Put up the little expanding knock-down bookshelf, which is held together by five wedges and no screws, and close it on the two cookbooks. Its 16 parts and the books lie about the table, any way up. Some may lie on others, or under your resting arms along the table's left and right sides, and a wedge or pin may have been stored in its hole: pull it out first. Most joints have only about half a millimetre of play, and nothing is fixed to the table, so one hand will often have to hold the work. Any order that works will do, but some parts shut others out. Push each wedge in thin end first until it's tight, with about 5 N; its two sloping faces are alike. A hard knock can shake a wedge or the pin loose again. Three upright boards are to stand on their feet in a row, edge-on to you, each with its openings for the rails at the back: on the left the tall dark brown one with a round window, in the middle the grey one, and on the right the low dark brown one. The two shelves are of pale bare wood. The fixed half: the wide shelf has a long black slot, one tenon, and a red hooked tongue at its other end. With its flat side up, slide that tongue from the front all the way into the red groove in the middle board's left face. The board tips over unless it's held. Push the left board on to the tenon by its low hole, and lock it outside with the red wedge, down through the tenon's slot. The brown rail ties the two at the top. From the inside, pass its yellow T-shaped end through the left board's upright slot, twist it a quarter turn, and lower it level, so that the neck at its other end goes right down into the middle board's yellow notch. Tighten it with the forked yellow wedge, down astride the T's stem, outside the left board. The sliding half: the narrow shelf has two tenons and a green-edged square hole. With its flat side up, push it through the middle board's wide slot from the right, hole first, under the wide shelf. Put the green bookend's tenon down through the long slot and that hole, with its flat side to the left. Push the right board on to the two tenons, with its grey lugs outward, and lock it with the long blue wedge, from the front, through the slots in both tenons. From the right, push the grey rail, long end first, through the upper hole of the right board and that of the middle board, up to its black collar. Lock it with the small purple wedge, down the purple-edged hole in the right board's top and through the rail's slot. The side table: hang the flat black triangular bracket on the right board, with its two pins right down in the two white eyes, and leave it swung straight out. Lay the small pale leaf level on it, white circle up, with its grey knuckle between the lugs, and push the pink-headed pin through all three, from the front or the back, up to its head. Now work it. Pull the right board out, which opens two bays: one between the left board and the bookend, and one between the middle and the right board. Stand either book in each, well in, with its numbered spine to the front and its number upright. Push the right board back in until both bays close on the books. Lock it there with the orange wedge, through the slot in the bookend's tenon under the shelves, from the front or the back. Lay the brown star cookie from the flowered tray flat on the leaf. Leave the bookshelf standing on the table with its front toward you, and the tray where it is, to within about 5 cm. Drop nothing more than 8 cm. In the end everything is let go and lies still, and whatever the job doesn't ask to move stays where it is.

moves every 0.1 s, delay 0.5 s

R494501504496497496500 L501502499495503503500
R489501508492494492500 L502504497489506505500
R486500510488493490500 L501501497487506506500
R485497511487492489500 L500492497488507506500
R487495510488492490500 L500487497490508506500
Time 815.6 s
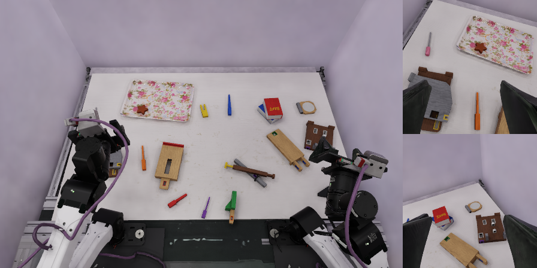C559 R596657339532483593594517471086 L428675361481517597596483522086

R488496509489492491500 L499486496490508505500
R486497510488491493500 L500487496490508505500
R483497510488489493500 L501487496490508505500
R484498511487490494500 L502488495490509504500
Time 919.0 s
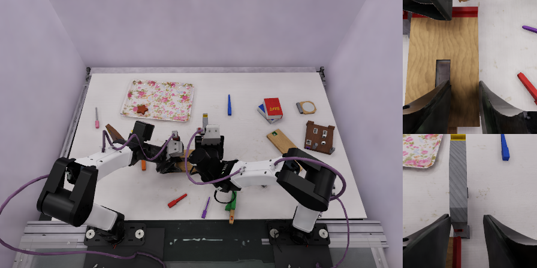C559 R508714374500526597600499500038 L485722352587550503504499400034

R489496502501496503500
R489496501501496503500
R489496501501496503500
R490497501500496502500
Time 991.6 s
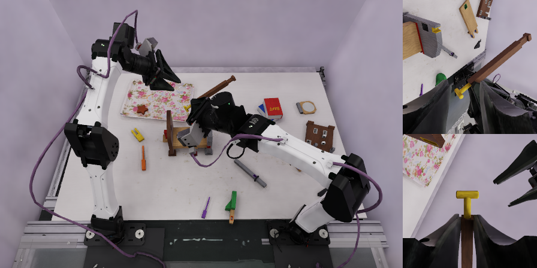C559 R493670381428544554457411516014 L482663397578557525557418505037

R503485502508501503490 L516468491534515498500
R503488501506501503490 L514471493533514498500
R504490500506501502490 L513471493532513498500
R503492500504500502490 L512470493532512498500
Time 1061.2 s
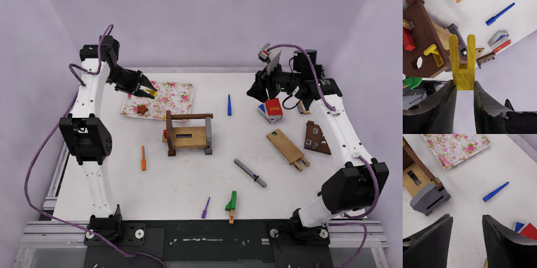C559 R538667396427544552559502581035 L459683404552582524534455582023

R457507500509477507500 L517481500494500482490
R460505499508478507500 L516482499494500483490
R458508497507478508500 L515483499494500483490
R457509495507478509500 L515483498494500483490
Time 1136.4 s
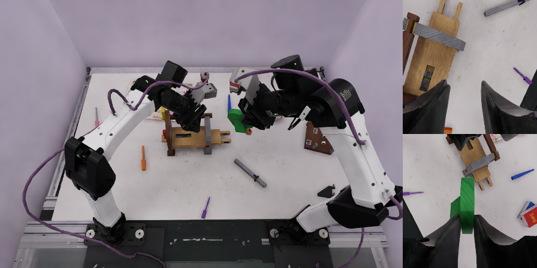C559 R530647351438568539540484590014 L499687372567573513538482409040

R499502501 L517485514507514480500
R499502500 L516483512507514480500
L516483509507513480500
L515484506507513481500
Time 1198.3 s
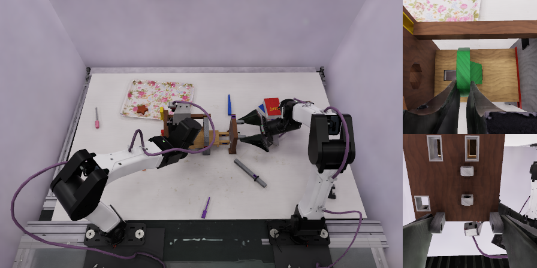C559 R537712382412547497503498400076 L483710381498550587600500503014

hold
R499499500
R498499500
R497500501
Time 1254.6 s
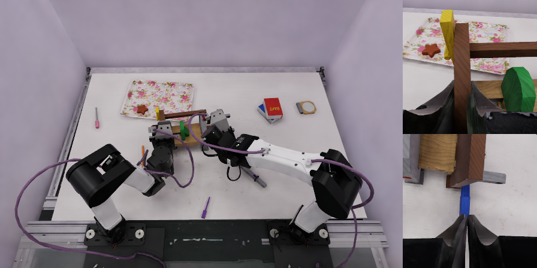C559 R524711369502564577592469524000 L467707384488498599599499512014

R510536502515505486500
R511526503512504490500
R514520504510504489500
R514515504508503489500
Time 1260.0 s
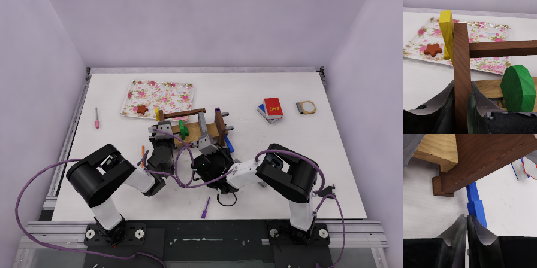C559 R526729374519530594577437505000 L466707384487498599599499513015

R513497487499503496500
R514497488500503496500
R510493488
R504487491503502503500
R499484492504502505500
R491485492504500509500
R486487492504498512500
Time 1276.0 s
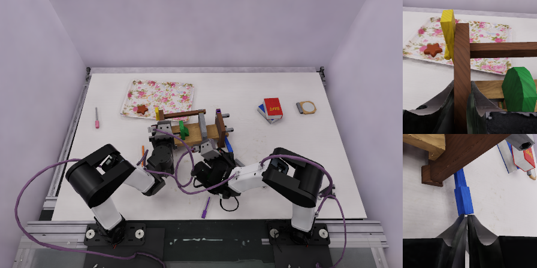C559 R529727368522528594575434502000 L466707385486498599599499514014

R497501501
R497501500
R497500500
R498499500
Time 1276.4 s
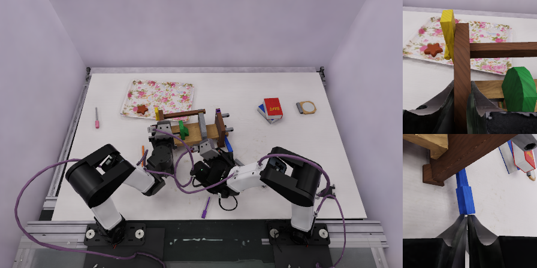C559 R528728369522528593574433503000 L466707384486498599599499514014

hold
hold
R503500498
R504500498
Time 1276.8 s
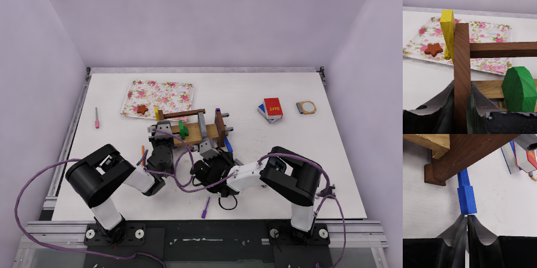C559 R528728369521530593574433504000 L466707384486498599599499514014

R506501499
R508501500
R507501502
R508502503
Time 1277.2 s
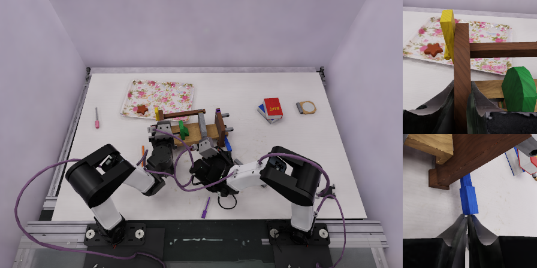C559 R527728370520530593576435504000 L466707384486498599599499514014

R507502504499501497500
R507503506499501497500
R506503507499501497500
R504502509499501497500
R504501511499501497500
R503500513500502497500
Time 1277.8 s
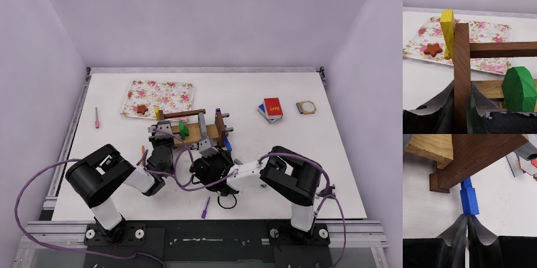C559 R526727371520529594577437504000 L466707384486498599599499514014

R502497514501502500500 L507502499499504501490
R500494514502502502500 L515505498498509502490
R500492513503502504500 L521508496498512503490
R499490514504503505500 L526510495497516503490
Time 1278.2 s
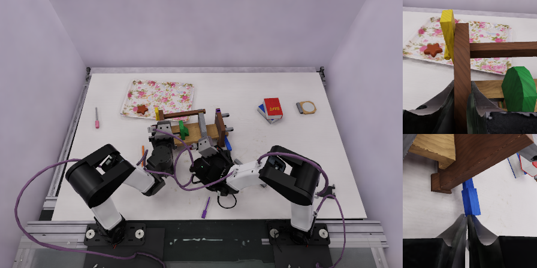C559 R526728371519530594577436505000 L466707384486498599599499514014

R500490513504503505500 L526510495497515503490
R502492510503503502500 L525510495497514503490
R505498502500501497500 L514507497498508502490
R507501498499501494500 L506505499498502501490
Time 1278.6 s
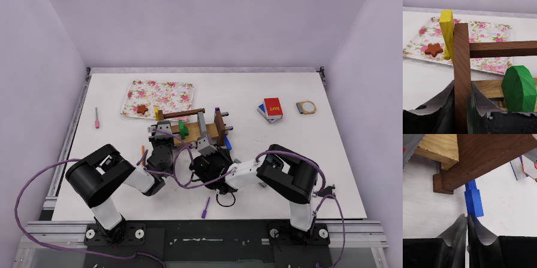C559 R525729373519530593576436505000 L466707385486498599599499514015

R507501498499501494500 L505505499
R508502496498501493500 L500503500499499500490
R509504495498501492500 L497501500499497500490
R510504494497501491500 L493500501500495499490
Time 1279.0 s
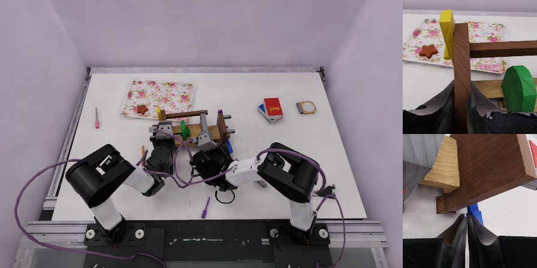C559 R524727376519529594580441502000 L468707384491498600600500509015

R510505494497500491500 L492500501500495499490
R511505491497500491500 L493500501500495499490
R511505488498500491500 L494500501500495499490
R512505486498501492500 L494500500500495499490
R513504484498501492500 L494500500500495499490
R514504486498502492500 L494500501500495499490
R514502488499502493500 L494500501500495500490
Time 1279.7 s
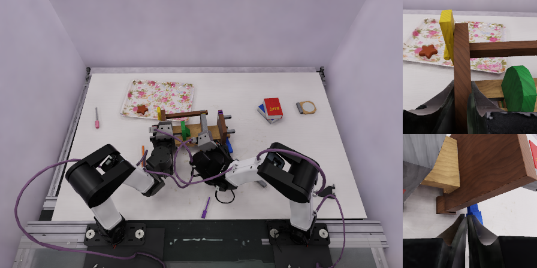C559 R524727376519529594580440503000 L468707384491498600600500509015

R513500491500502494500 L495500501500496500490
R513499492500502495500 L495500501500496500490
R512499493501502495500 L495500501500496500490
R512499493501502495500 L496500501500497500490
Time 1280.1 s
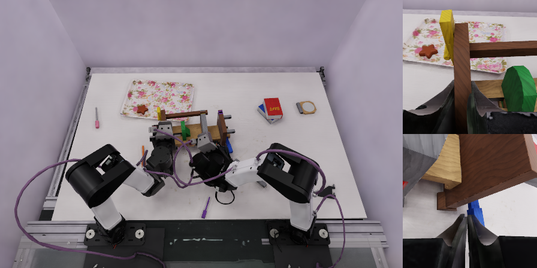C559 R524728374519530593578438504000 L467707384491498600600500509015

R512499493501502495500 L497500501
R511497495501502496500 L498500501
R507495499
R504493501
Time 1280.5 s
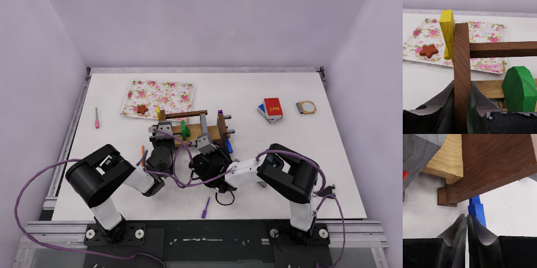C559 R525728373519531593578437505000 L467707384490498599599499510014

R504495501
R503496501
R503496501
R503497501
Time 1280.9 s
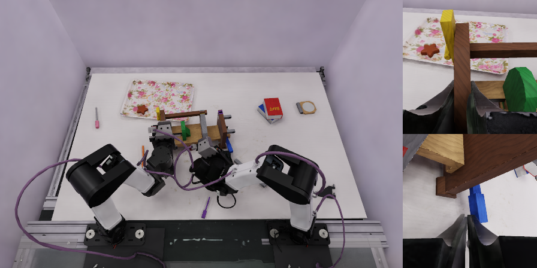C559 R526730371520531593575435506000 L467707384488498599599498512014

R503497501
R503497501
R503497501
R503497501
R503498501
R503498501
R502498501
R502499501
R502499501
R502499501
R502499501
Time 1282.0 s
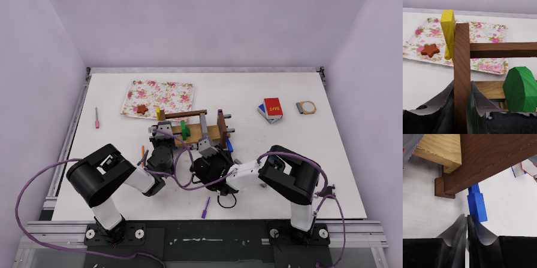C559 R526729371520530593576435505000 L467707384488498599599498512014

R502499501
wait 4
R502500495500501499514
R503500491500501499507
R506499487500501499506
R509498486
R511499488
R514500492
R514501497499500497500
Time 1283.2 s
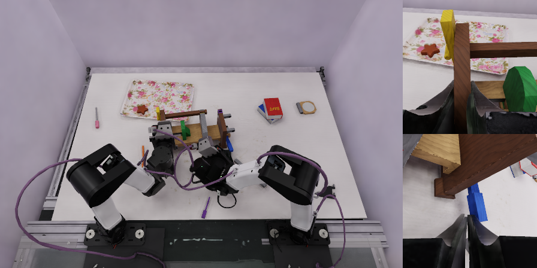C559 R526728371520530593577436504008 L467707385488498599599498512014

R497509502495495502500 L503500498
R483514504493491505500 L503500498
R476516505493490508500 L503500498
R472517506493489509500 L503500498
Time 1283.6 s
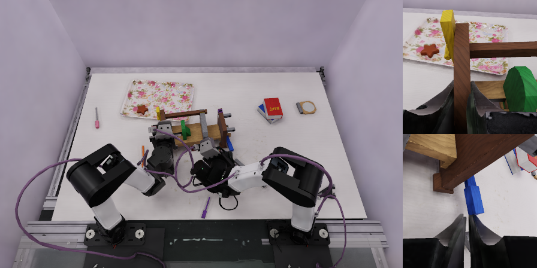C559 R530726369523527593576435500003 L467707385488498599599499512014

R471518507492489509500 L503500498
R470519507492489509500 L503500498
R469520508492489509500 L503500498
R466521509492488510500 L502500498
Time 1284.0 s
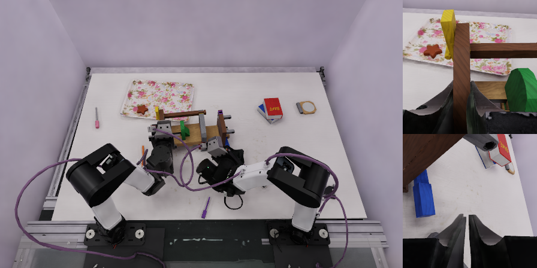C559 R538723369532521592569428492003 L466707385487498599599499513014

R464521510492488510500 L502500499
R463521509492488510500
R462520507492487511500
R463520506492487511500
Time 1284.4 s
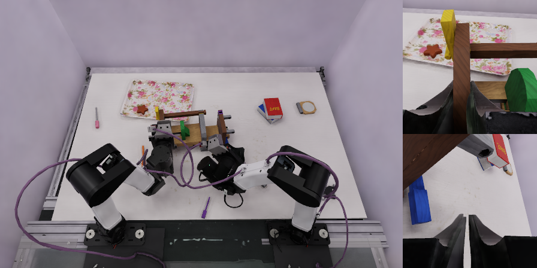C559 R539722371533520592569428491003 L466707385487498599599499513014

R464520505492487511500
R464520505492487511500
R464521504492487511500
R466520504492487511500
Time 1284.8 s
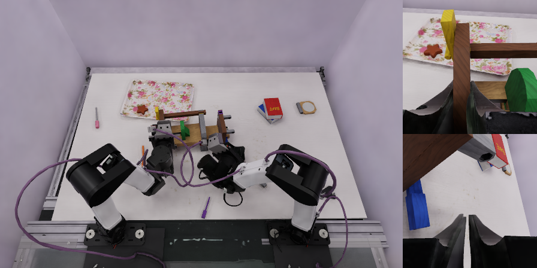C559 R539723372534520592568427490003 L466707385487498599599499513014

R470518502492487510500
R476515500492489508500
R480513500493490506500
R484511499493492504500
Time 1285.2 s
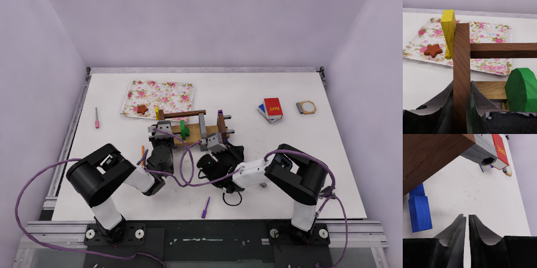C559 R538723373534520592568428490003 L466707385487498599599499513014

R489510499494494503500
R493508499496496502500
R496507499496497501500
R496506499497497501500
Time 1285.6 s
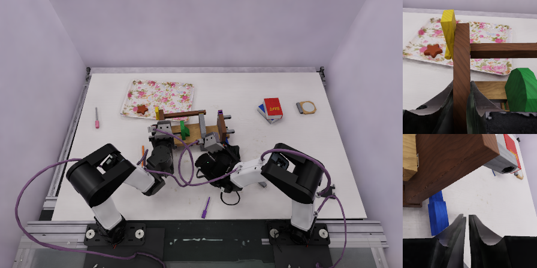C559 R534725374529523593573431495003 L466707385487498599599499513014

R497506499497497501500
R497506499497498501500
R497506499497498501500
R497505499497498501500
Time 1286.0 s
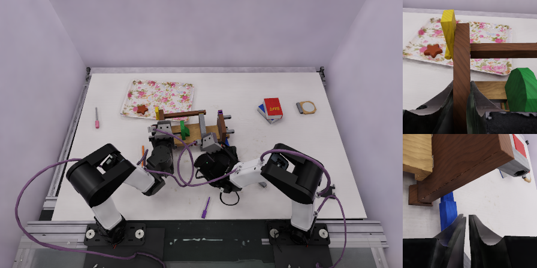C559 R531726374525526593574433499003 L466707385487498599599499513014

R497505499498498502500
R497505499498498502500
R497505499498498502500
R497505499498498502500
R498505499498498502500
R498505499498498502500
R498505499498498502500
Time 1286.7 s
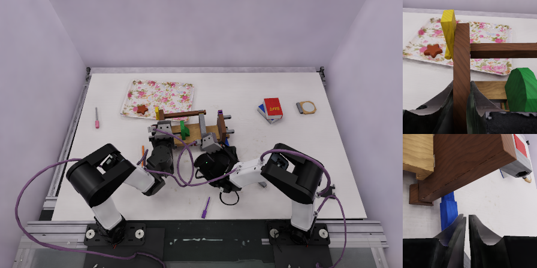C559 R531726374525527593574432500003 L466707385487498599599499513014

R497505499498498502500
R501503499499500500527
R504500498500501499527
R505500492499501499521
R501505487497498501505
R502502477497498502500
R502499470498497502500
R502498473499497502500
R503497478500498507500
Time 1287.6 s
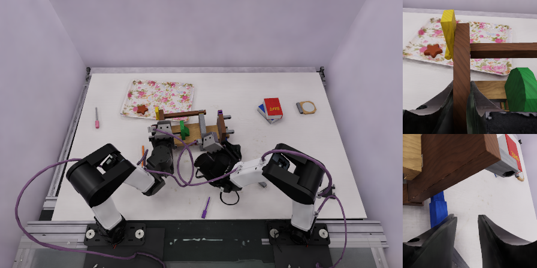C559 R533724374528524593572430496026 L466707385487498599599499513014

R506494485503500511500
R512488491506503514500
R513483496508504516500
R511483499509503517500
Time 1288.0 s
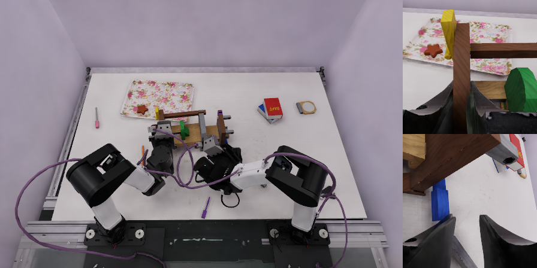C559 R532725369525528593573432501029 L466707385487498599599499513014

R509484500510503517500
R509484500510503517500
R508483501510504517500
R508481502511504518500
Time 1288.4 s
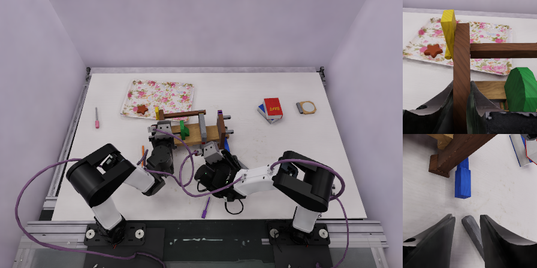C559 R529728363514536592580442511030 L466707385487498599599499513014

R509480502511504518500
R510480502511504519500
R509480502510504519500
R509478503510504519500
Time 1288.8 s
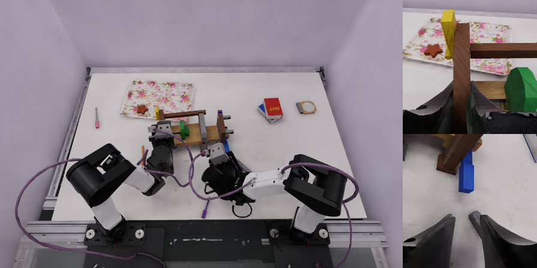C559 R528729361503539592589457515030 L466707385487498599599499513014

R510478503510504519500
R513479504510504518500
R515480504510505517500
R517483507509506515500
